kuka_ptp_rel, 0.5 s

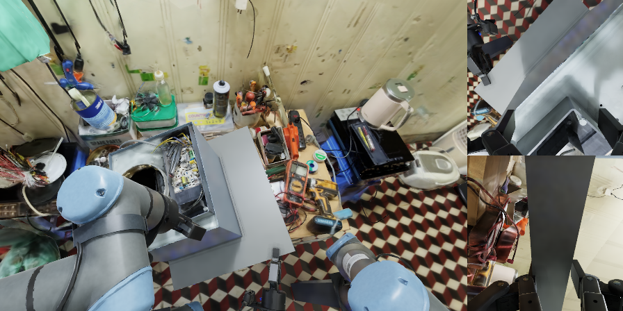R joints 30 -118 -123 -131 48 78, 181 -72 145, 95 -29 15, -4 36 93, 38. L joints -80 -56 -107 -109 71 -132, 266 202 382, 4 -33 -94, 63 74 -23, 87. Camera 122 165 979, 46 -16 -87, -17 -98 9

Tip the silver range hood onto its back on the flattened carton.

R: PTP_REL {A1 0.64, A2 0.37, A3 -0.52, A4 -0.01, A5 0.38, A6 -0.50}
R: GRIP(0.4)
L: PTP_REL {A1 0.50, A2 0.49, A3 -0.24, A4 -0.47, A5 -0.40, A6 0.54}
